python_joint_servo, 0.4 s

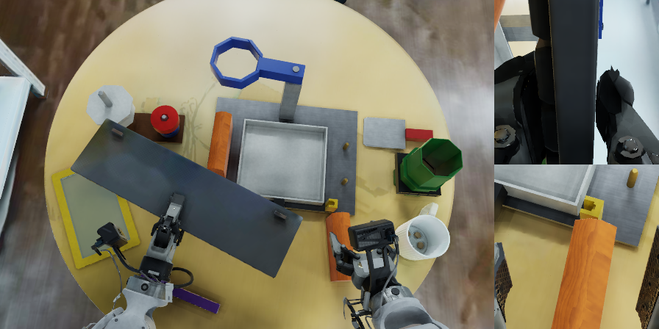R joints -94 -32 58 -133 -49 30 24, 367 -158 153, 78 33 -53, 37 -93 -4, 74. L joints 112 -63 -62 -115 -7 -13 29, 367 178 176, 99 -11 -3, 3 -4 100, 22. Camera 221 22 918, 31 5 -95, 16 -99 0
right.servo_j([-1.648, -0.554, 1.013, -2.313, -0.846, 0.525, 0.427])
right.gripper.move(0.074)
left.servo_j([1.952, -1.099, -1.083, -2.002, -0.116, -0.234, 0.504])
left.gripper.move(0.022)

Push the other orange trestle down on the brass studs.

right.servo_j([-1.735, -0.865, 1.107, -2.312, -1.191, 0.516, 0.748])
right.gripper.move(0.075)
left.gripper.move(0.000)
